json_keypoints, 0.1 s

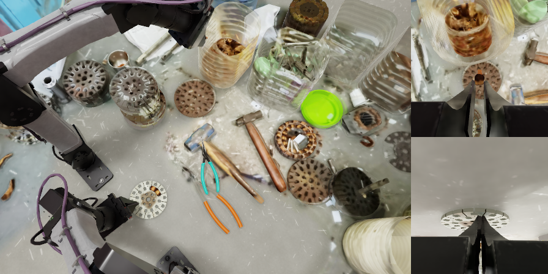R 19 23 16, 25 0 -97, 14 99 3, 0. L 415 161 245, 69 -12 -72, -13 -99 4, 11. Camera 114 -167 799, 23 24 -94, 72 -70 0
{"right": {"points": [-10.5, 23.8, 132.4, 17.9, 13.5, 15.8, 20.7, 33.3, 16.5]}, "left": {"points": [332.5, 175.2, 331.0, 413.0, 145.3, 245.7, 417.0, 176.1, 244.4]}}

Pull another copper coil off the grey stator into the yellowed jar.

{"right": {"points": [-9.9, 21.2, 124.2, 14.7, 5.6, 7.4, 17.6, 25.4, 7.1]}, "left": {"points": [414.2, 184.7, 335.9, 505.0, 165.2, 259.2, 507.3, 185.0, 259.5]}}
